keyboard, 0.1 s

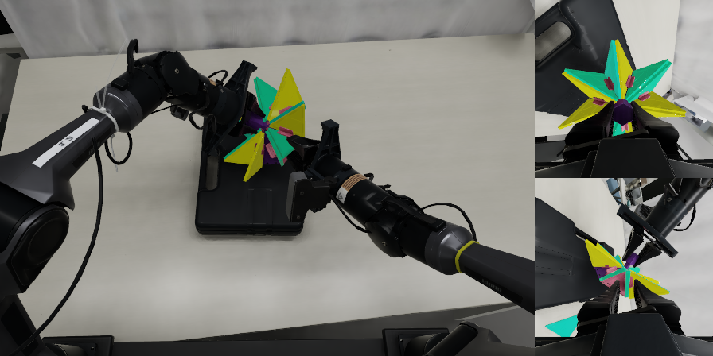R 70 562 335, -55 37 75, 3 -89 46, 23. L -2 579 403, 57 79 23, 41 -52 75, 26. Camera 762, 4 90 44, 100 -4 0

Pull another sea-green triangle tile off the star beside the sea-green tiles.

R> a1 f1 w1 x4 L> x26
